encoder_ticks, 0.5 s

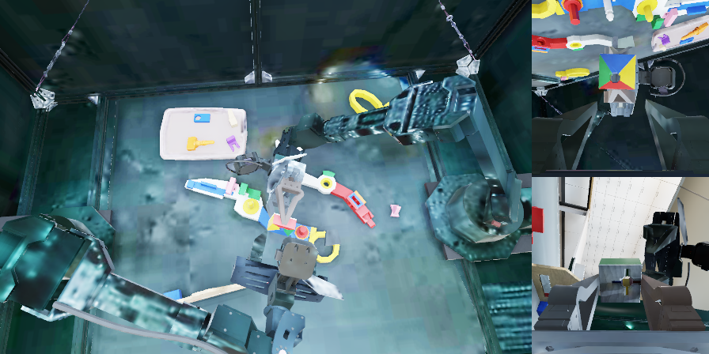R joints -26 41 6 89 103 -59, -7 -12 144, -95 27 15, 8 -25 96, 43. L joints -26 32 -18 57 97 -98, -50 -7 193, 86 -16 -49, 29 94 20, 54. Camera -168 27 795, 37 -3 -93, -9 -100 -1
1749,2512,2112,3055,3219,1377,43,1751,2411,1846,2694,3151,938,54

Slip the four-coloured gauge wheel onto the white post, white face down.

1749,2506,2118,3056,3223,1373,30,1748,2427,1856,2701,3145,929,55
